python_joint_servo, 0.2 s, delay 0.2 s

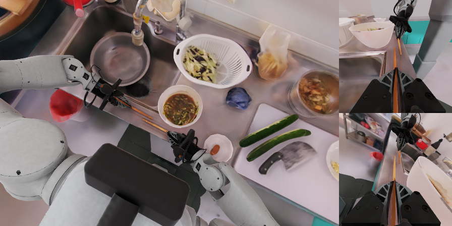R joints -92 -28 30 -123 -13 0 9, 204 23 30, 27 83 -48, 87 0 49, 7. L joints 34 -9 19 -92 -43 -37 -48, 232 219 33, -2 -87 -50, -100 3 -1, 6. Camera 116 -25 802, 21 10 -97, 45 -90 0
right.servo_j([-1.611, -0.492, 0.529, -2.147, -0.220, -0.001, 0.161])
right.gripper.move(0.007)
left.servo_j([0.586, -0.153, 0.326, -1.607, -0.744, -0.653, -0.843])
left.gripper.move(0.006)

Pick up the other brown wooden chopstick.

right.servo_j([-1.621, -0.511, 0.521, -2.131, -0.223, 0.003, 0.147])
right.gripper.move(0.000)
left.servo_j([0.724, -0.166, 0.196, -1.581, -0.744, -0.658, -0.852])
left.gripper.move(0.000)
